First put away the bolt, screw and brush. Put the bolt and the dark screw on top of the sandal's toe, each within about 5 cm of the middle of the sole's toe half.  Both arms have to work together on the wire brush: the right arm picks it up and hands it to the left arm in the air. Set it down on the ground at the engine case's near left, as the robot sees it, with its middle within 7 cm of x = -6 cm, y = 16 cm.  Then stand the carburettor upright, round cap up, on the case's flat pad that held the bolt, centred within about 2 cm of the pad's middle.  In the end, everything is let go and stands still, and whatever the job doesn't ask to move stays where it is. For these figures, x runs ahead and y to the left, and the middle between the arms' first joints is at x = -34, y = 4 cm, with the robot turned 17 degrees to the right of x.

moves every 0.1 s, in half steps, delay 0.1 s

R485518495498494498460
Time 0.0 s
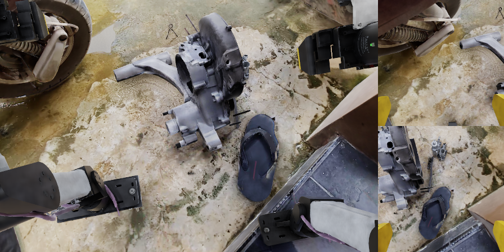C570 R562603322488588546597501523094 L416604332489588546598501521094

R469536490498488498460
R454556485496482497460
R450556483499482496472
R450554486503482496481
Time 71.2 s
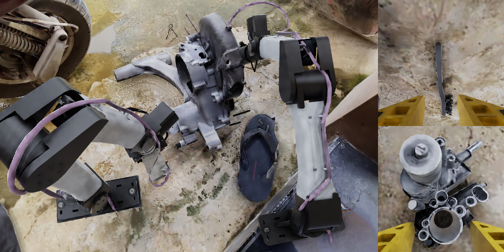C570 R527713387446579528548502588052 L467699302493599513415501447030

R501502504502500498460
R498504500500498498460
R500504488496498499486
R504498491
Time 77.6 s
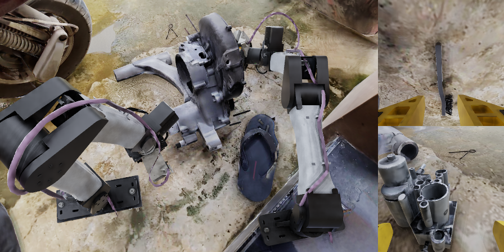C570 R527713397410532529531499595094 L467699302493599513415501447030

R478530486497494506500
R477536481495494505500
R473542479495494505500
R475550473493492507500
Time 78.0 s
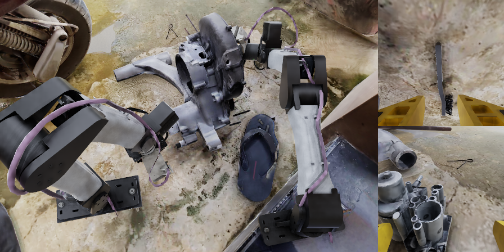C570 R525710399409530530530495595094 L467699302493599513415501447030

R475554471491492506500
R475556471491494506500
R475556471491494504500
R471556472491494502500
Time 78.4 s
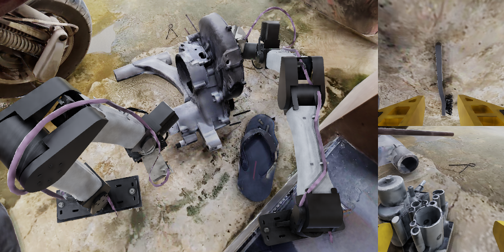C570 R523710399408528528528496596094 L467699302493599513415501447030

R469556472491494502500
R473556472491494502500
R478556474491496502500
R486556475491498502500
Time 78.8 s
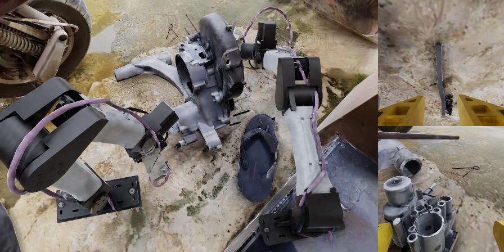C570 R520710399407527526526496596094 L467699302493599513415501447030

R490556476492498500500
R492558476492498500500
R492558476492498500500
R494554477492498500500
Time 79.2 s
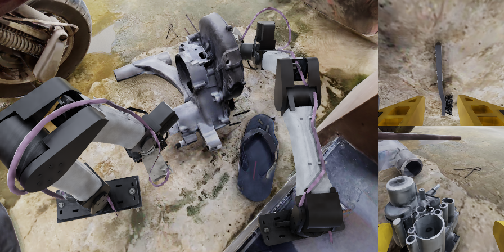C570 R519711398407526526526496597094 L467699302493599513415501447030

R495542481492500499500
R500518492
R504496503
R505494505
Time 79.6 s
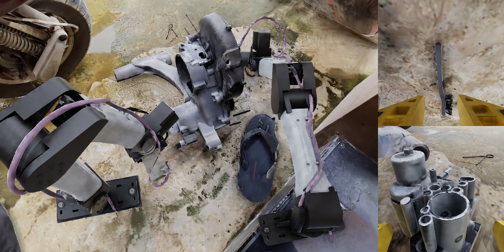C570 R518717395407527524525500597094 L467699302493599513415501447030

R506494503
R506494503
R504494503
R501490504
R499490504
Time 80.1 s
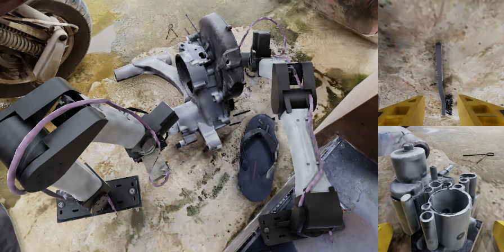C570 R518718394407528524525500597094 L467699302493599513415501447030

R499490504
R499488504
R501488506
R501488506
R499486506
R499486506
R499488506
R501492504
hold
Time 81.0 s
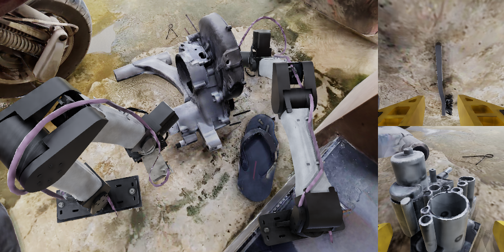C570 R518717395407528524525500597094 L467699302493599513415501447030

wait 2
R501502506500502500500
R504504511498506502500
R504504513
R505506515500508500500
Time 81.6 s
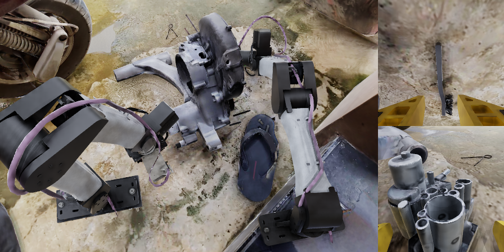C570 R518716396407528525526500597094 L467699302493599513415501447030

R509510516500508500500
R508516512498508500500
R509516516500510498500
R513518519500510498500
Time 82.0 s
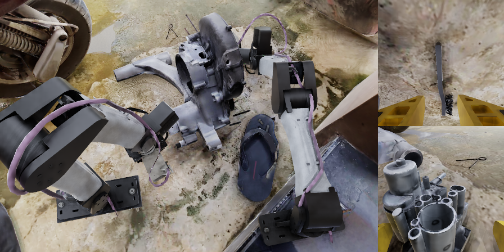C570 R518715398408527527528502596094 L467699302493599513415501447030

R513522517501510496500
R515524519501512496500
R515532515498514498500
R516536513498512498500
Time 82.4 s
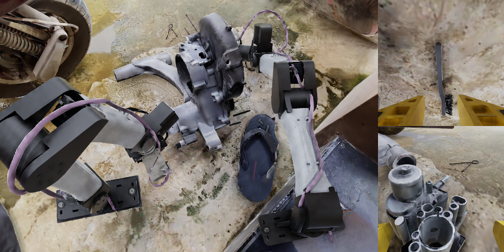C570 R518713400408528529531501595094 L467699302493599513415501447030

R517536515501514496500
R517536517501514496500
R518540514499512496500
R517542509498510498500
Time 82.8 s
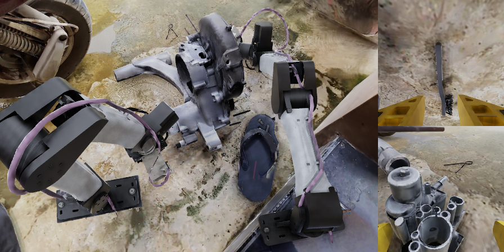C570 R519712403410528532534501594094 L467699302493599513415501447030

R516544503498508498500
R515548497496508497500
R513548494496508497500
R513548494496506497500
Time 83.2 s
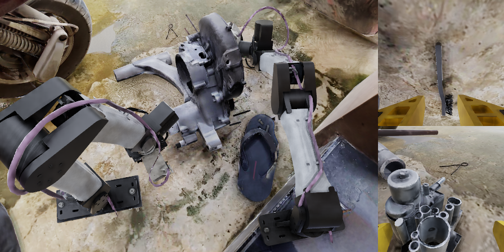C570 R519712404410528534535500594094 L467699302493599513415501447030

R512546492496506497500
R509540494496504497500
R505524495
R497508495
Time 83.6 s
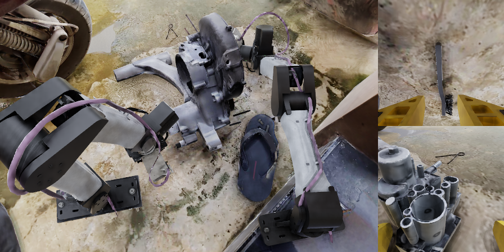C570 R521717404412530537539501592094 L467699302493599513415501447030

R494496497
R494494497
R494494497
R494496497
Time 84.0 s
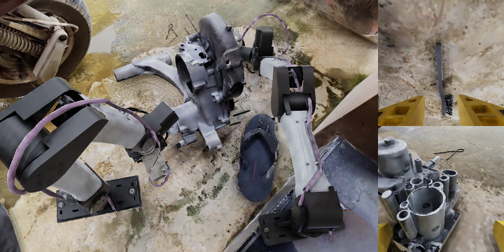C570 R522718404412530537539501592094 L467699302493599513415501447030

R495496495
R495498495
R497498495
R497498495
R498498498
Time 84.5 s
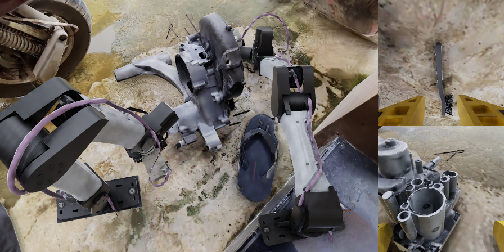C570 R521718404412530537539501592094 L467699302493599513415501447030

hold
hold
hold
hold
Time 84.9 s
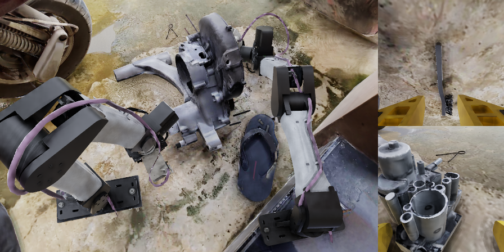C570 R521718404411529536538501593094 L467699302493599513415501447030

hold
R495502495500502500500
R491502492500504498500
R489504492
R486490497500508498500
R482488499496510497500
R482488501496510497500
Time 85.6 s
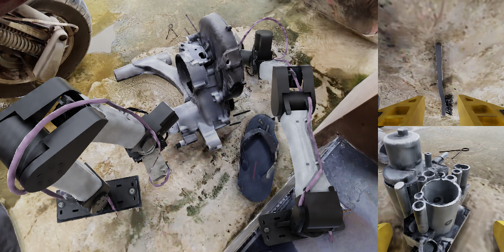C570 R521720401411529537538499592094 L467699302493599513415501447030

R481488505496510497500
R482488507496512497500
R486488508496512497500
R484490507496512497500
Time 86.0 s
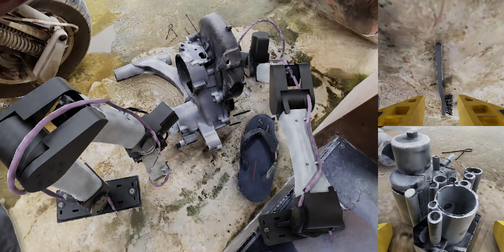C570 R518720400412529538539500592094 L467699302493599513415501447030

R482490507496512497500
R487490506494512497500
R491490506494510497500
R494488509496510497500
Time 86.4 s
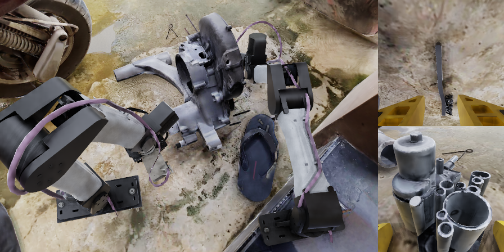C570 R516720400413529540541500591094 L467699302493599513415501447030

R498488510496508497500
R499490508496508497500
R499490508496508497500
R499488508496506497500
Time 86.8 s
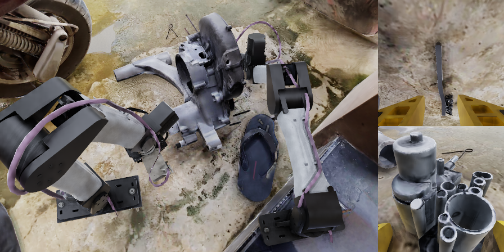C570 R516720400414530541543500590094 L467699302493599513415501447030

R499488508
R500488508
R501488506
R501488506
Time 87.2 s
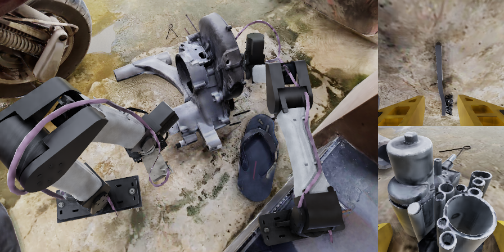C570 R515720400415532542545502589094 L467699302493599513415501447030

R501488504
R501490504
R501490504
R502494502
